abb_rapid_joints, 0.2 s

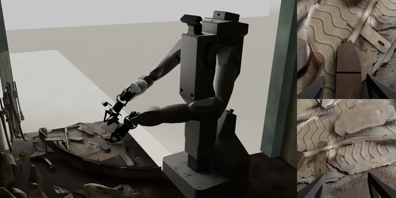R joints -33 -34 49 98 -89 -32 -59, 674 -110 63, 68 5 -73, -3 -100 -9, 59. L joints 56 38 -79 -83 64 34 1, 692 35 14, 46 -50 -74, -73 -68 1, 57. Torso joints -469. Base. Camera 1307 1593 876, -45 -82 -34, -88 48 0
T_ROB_R: MoveAbsJ [-33.2,-33.7,49.1,98.3,-88.6,-32.0,-59.0], vmax, fine, tool0;
T_ROB_R: g_MoveTo 59.0;
T_ROB_L: MoveAbsJ [55.8,37.7,-79.0,-83.2,63.5,34.0,1.2], vmax, fine, tool0;
T_ROB_L: g_MoveTo 57.4;
Set_torso [-468.6];
Set_base [0.0,0.0,0.0];

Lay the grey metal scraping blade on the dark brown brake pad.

T_ROB_R: g_MoveTo 60.3;
T_ROB_L: MoveAbsJ [55.9,37.6,-79.2,-83.0,63.3,34.0,1.2], vmax, fine, tool0;
T_ROB_L: g_MoveTo 57.6;
Set_base [0.0,0.1,0.0];
